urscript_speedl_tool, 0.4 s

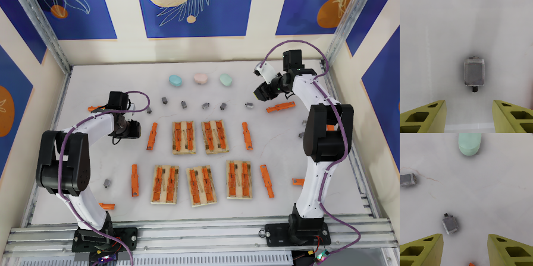R 220 849 699, -43 77 47, 69 -5 72, 37. L -279 920 553, 2 93 36, 100 -2 -1, 36. Camera 954, -1 86 51, 100 2 0

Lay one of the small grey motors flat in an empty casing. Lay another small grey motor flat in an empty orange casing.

speedl(in_tool([-0.001, 0.020, 0.092, 0.22, -0.33, -0.67]), a=5) # right
rq_move(157) # right
speedl(in_tool([-0.012, -0.001, 0.031, 0.00, 0.02, 0.01]), a=5) # left
rq_move(156) # left
